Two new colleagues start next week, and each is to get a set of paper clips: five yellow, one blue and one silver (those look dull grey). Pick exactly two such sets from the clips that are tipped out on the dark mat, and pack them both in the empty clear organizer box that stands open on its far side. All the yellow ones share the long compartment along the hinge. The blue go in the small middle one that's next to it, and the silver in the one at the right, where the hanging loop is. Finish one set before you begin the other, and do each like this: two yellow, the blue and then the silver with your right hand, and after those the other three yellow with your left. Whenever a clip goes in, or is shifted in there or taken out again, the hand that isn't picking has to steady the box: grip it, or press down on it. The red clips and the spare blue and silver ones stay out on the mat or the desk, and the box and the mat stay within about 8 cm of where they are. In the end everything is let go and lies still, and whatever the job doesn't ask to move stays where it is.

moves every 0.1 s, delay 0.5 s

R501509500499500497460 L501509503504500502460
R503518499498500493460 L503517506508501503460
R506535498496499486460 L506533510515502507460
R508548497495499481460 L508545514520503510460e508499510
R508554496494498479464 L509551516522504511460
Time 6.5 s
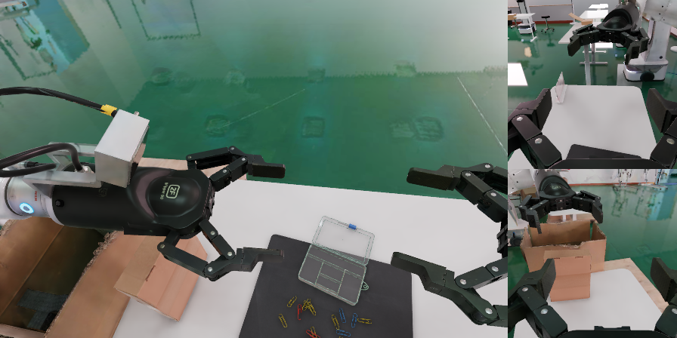C549 R528561284412511547547498588095e608560189 L504561286599513490489504401095e387561249

R509555497494498479477 L509552518522504511460
R509554498494498479491e503484512 L510552517521505511474
R508555497494497480500e502486516 L510552517521506511489
R509553498493496480500 L510551517521508511500
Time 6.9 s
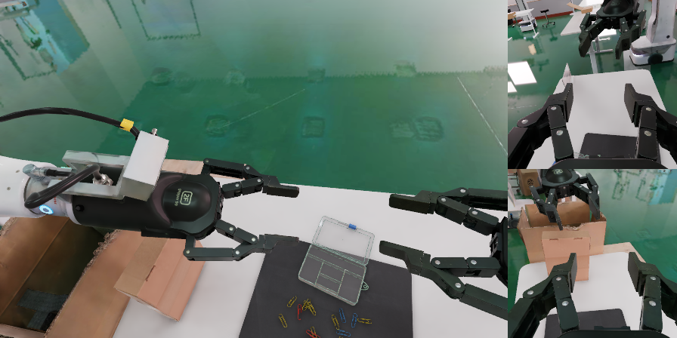C549 R530571283414525545546495589048e609557190 L505571289597522491486520403048e389562251

R508554498491495481500 L510551517521508511500e515501513
R507553497491494481500 L511551516521509511500e516501512
R508555497491495480500 L510552516520510512500
R507554497492495480500e486491536 L511551517519511512500
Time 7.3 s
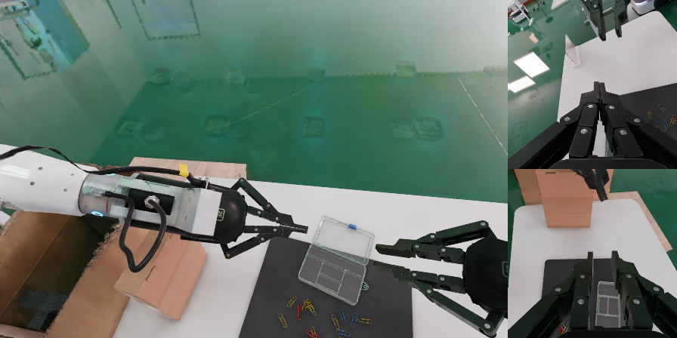C549 R533593282425553539541491591019e610552195 L508592296592539494474547416000e395563256

R507554497492494480500e483490537 L511551517519511511500
R508554498493495479500 L511552516519512512500
R507554499493495478500 L511552516518513512500
R507554498495494478500 L512550517517514512500
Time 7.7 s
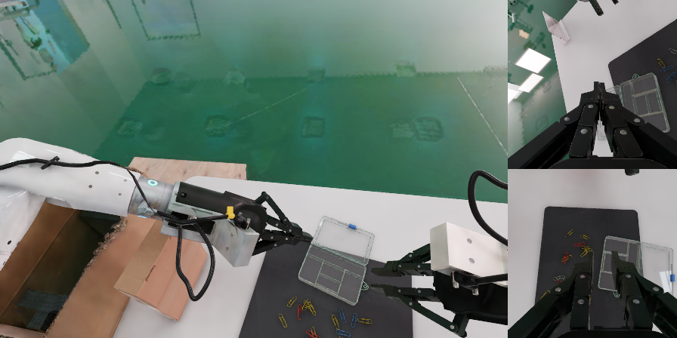C549 R536615282440576527534493594019e608549207 L512613303584555498456565438000e402564261

R507553498497495478500 L511551516517514513500
R507551496495495481500e460504534 L512547515516514512500
R505547496493494483500e453502535 L511544514514514511500
R505532501495497488500 L508531510509510508500
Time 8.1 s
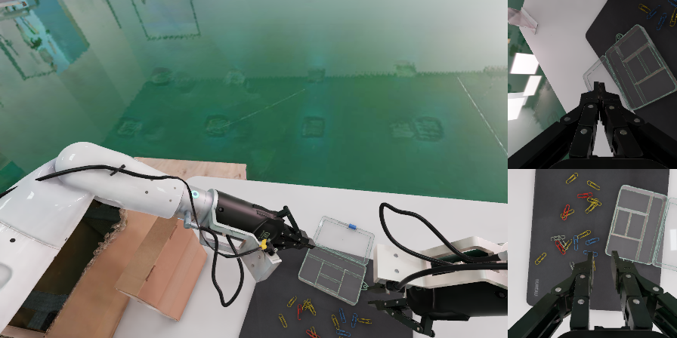C549 R540637280464592514526496596019e600547223 L516635309573568502436569467000e412567265

R500520500497498493500 L507519505505506505500
R502510500498499497500 L504508503502503502500
R500504499 L502502501
L501499501
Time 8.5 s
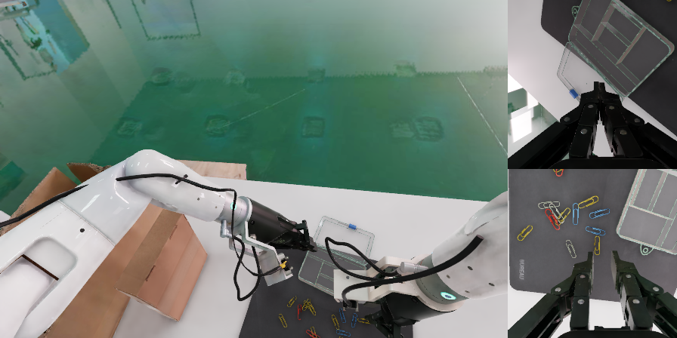C549 R543659279491600504519497598019e585550237 L519655316561579506421561498000e426568269

hold
hold
hold
hold
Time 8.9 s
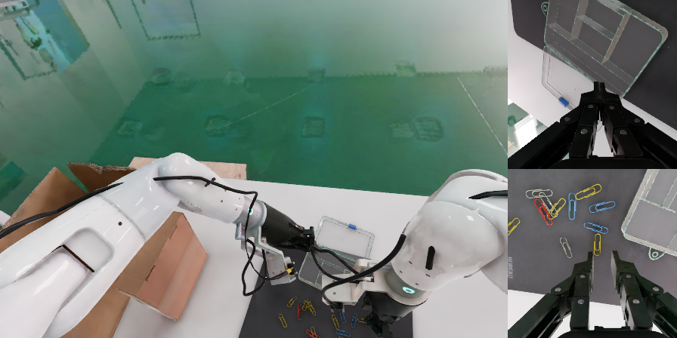C549 R543666280500600500516500599019e575552243 L521662318556582507417556508000e434568271

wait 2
R500508499 L500503500
R500516497 L500506499
R501518497 L500512499
R501515498 L499516498
R501513500 L499513498500499499500e498506496
R501513500 L500508499e497504497
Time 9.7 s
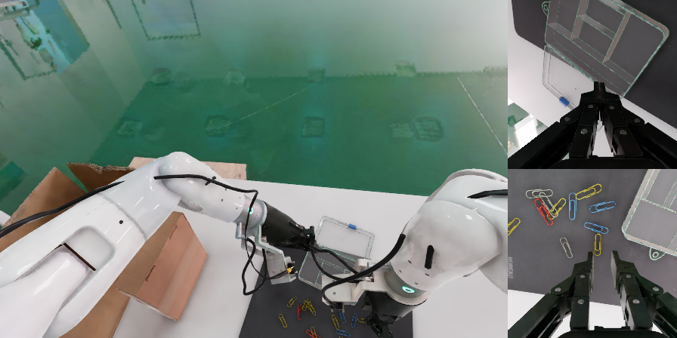C549 R543666279500600500516500599019e575552243 L521663318556582506417556508000e434568271

R501509501 L498505500
R500506501e498499502 L498503501
R500504501
R500502502
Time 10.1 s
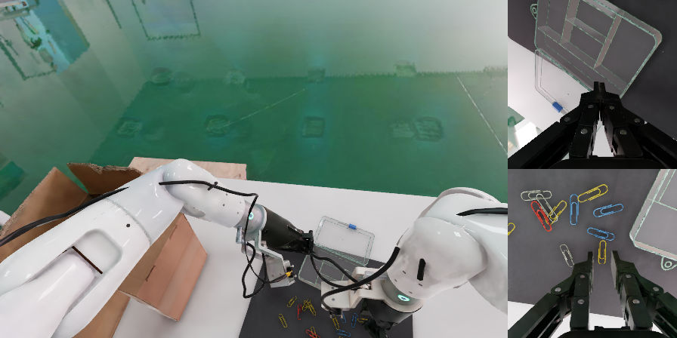C549 R543673278500600500516500599019e574555242 L521667317557582506418556508000e436569270

R500502502
R500502501
R500502501
R500502501
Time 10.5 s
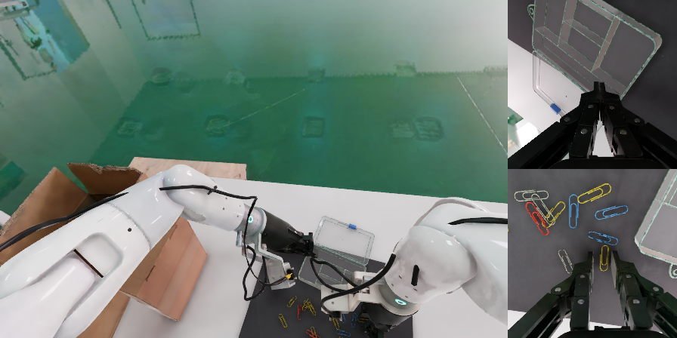C549 R543676278500600500516500599019e574557242 L521668317557582507418557508000e435570270

R500502501
R500502501
R500502501
R500502501
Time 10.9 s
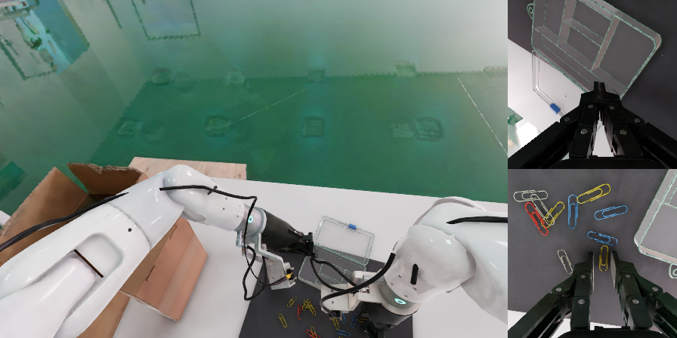C549 R543676278500600499516501599018e573556242 L521668317557582507418557508000e435570270

R500502501500500500491 L499502499
R500502501500500500491 L499504499
R500502500500500500485 L499505500
R499502498500500500490 L500504500
R499494497500500500494 L501503500
R500487497500500500494 L500502500
R502480500500500500494
R502478501 L499502500
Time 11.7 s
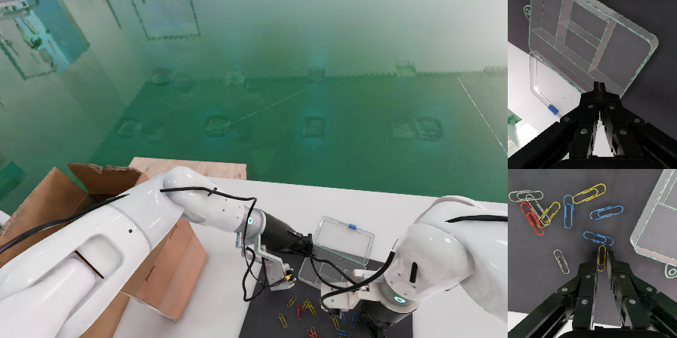C549 R544676279500600500516500599008e573556242 L520670317557582507418556508000e435570270

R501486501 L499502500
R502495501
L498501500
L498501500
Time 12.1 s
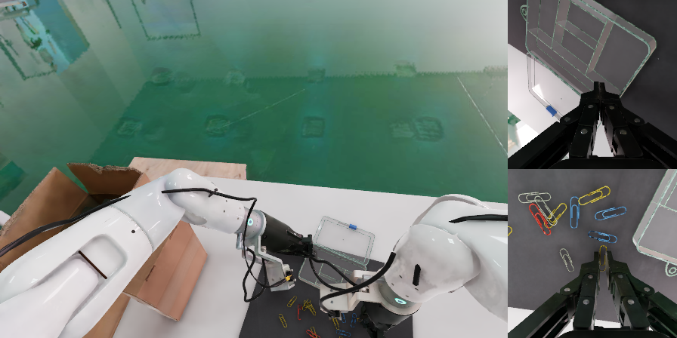C549 R543673278500600500516500599007e574555242 L521671317557582507418557508000e436570269

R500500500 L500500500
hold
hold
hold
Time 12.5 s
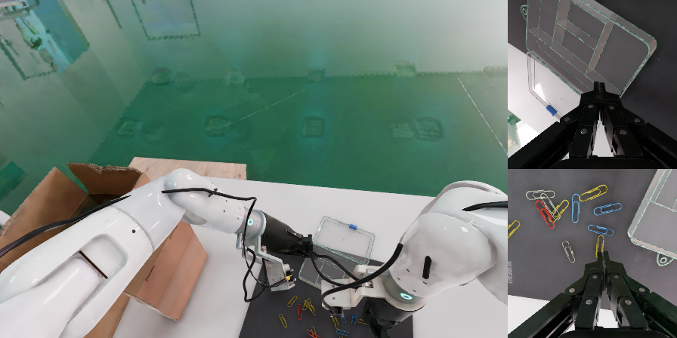C549 R543669278500600500516500599000e575552243 L521671317557582507418557508000e436570269

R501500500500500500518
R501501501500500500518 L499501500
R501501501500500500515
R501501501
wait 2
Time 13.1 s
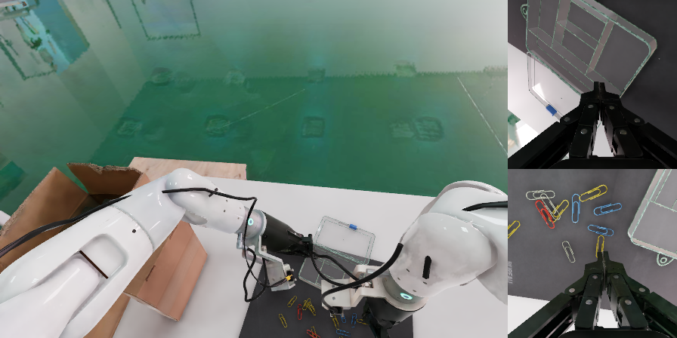C549 R543669278500600500516500599001e575552243 L521671317557582507418557508000e436570269

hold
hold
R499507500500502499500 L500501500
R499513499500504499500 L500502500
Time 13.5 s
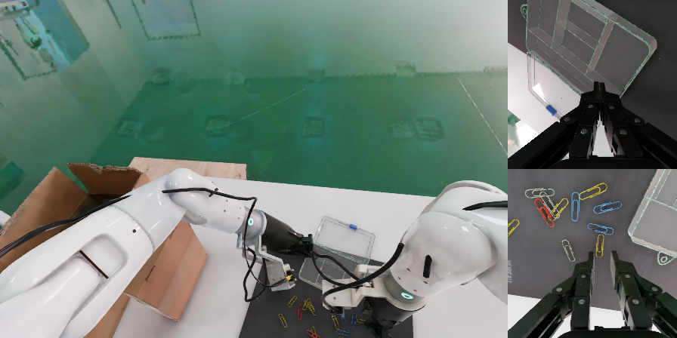C549 R544669278500600500516500599017e575552243 L521671317557582507418557508000e436570270

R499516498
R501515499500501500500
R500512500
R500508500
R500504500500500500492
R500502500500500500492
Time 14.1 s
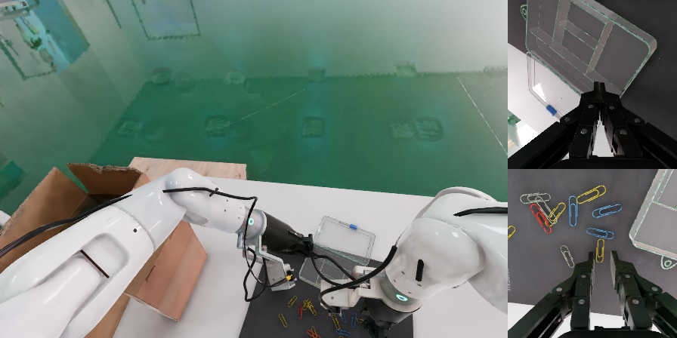C549 R543672278501600500519500598017e574554243 L521671317557582507418557508000e437570270

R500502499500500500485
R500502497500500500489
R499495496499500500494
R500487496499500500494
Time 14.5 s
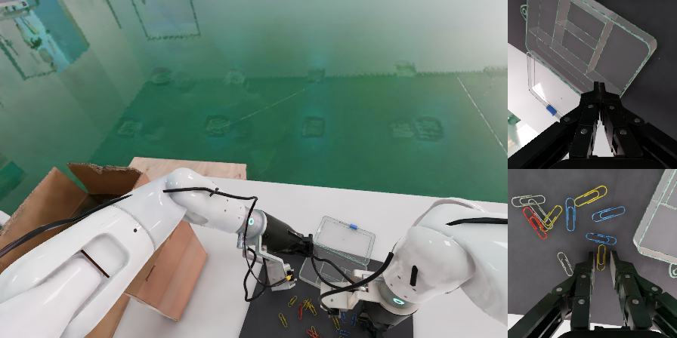C549 R543676278500600500520500598016e573557242 L521671317557582507418557508000e437570270

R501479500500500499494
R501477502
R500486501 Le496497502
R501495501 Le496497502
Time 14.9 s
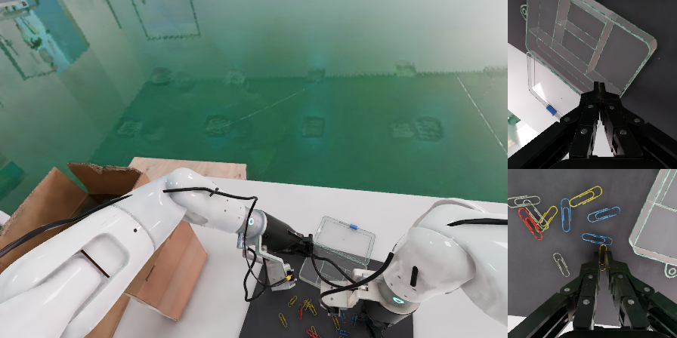C549 R543676279500600501520499598007e574556242 L521671317557582507418557508000e437570270

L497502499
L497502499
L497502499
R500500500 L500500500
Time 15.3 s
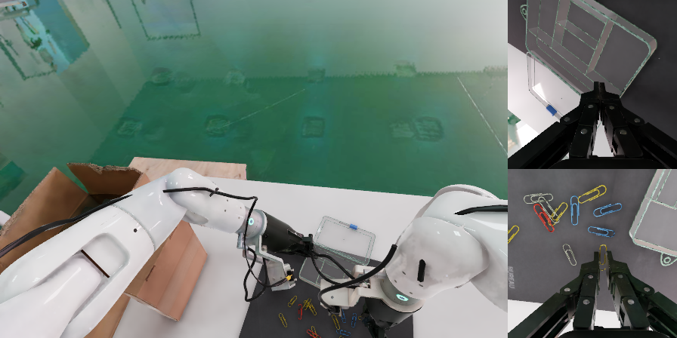C549 R543670278501600500520500598003e575553243 L521671317557582507418557508000e437570270

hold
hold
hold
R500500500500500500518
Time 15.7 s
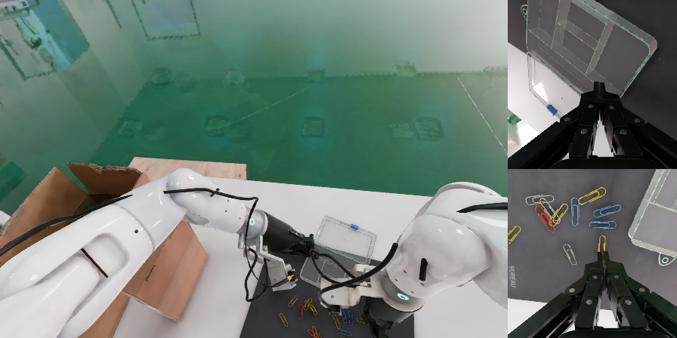C549 R543669278501600500520500598000e575552243 L522671317558581507418557508000e436569270

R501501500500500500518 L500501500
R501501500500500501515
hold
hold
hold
